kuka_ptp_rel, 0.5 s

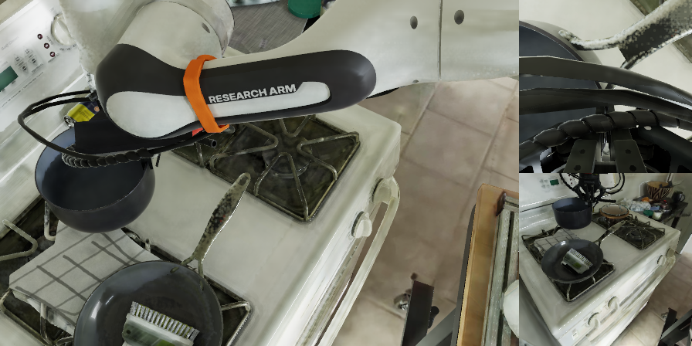R joints 18 28 -13 -79 7 108 64, 697 108 159, 2 2 -100, -86 -50 -3, 5. Camera 380 452 785, 20 -51 -84, -93 -36 0

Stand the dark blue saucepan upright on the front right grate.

PTP_REL {A1 -3.30, A2 -4.19, A3 -1.21, A4 -6.61, A5 -0.02, A6 2.17, A7 -6.61}
GRIP(0.1)
